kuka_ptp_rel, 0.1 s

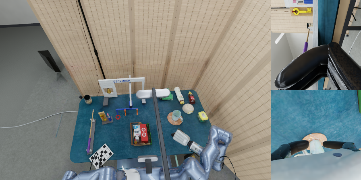R joints 46 -61 -47 -113 -102 103 -62, 273 -257 204, 42 0 -91, 44 87 20, 25, tips -6 96 115, -22 115 143, -25 79 89, -39 79 74, -58 82 68. L joints -2 -83 20 -100 58 59 221, 145 382 3, 94 34 0, 0 -1 -100, 23, tips 3 97 120, 24 116 143, 24 77 86, 39 75 74, 56 75 66. Camera -57 62 1249, 62 -1 -79, -5 -100 -3

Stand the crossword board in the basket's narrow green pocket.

R: GRIP(31.7)
L: PTP_REL {A1 -0.07, A2 0.18, A3 -0.05, A4 -0.06, A5 0.04, A6 -0.05, A7 -0.10}
L: GRIP(20.7)
